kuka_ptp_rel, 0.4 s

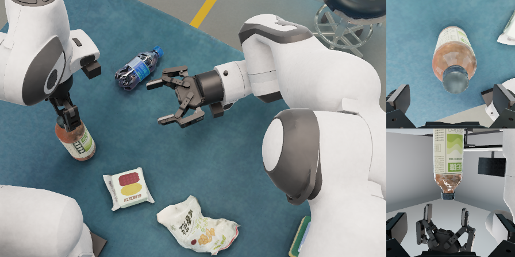R joints 11 48 16 -101 64 86 -11, 366 196 153, -71 70 1, -70 -71 0, 85. L joints 21 -46 -6 -169 4 115 -5, 232 343 215, -17 9 -98, -43 -90 0, 83. Camera 30 -77 1008, 35 18 -92, 46 -89 0

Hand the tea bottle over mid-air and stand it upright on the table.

L: PTP_REL {A1 -0.08, A2 0.87, A3 -0.46, A4 10.08, A5 -0.51, A6 -9.15, A7 0.30}
L: GRIP(85.0)
